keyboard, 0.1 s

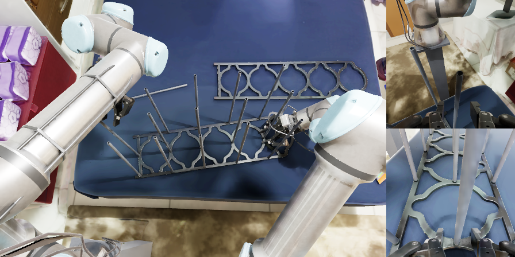R 239 1082 355, -66 74 -9, -14 0 99, 43. L -288 747 308, -26 75 -62, -90 6 44, 42. Camera 1104, -5 94 34, 100 5 0

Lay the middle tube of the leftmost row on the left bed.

R> x1 L> a1 r1 s2 x20
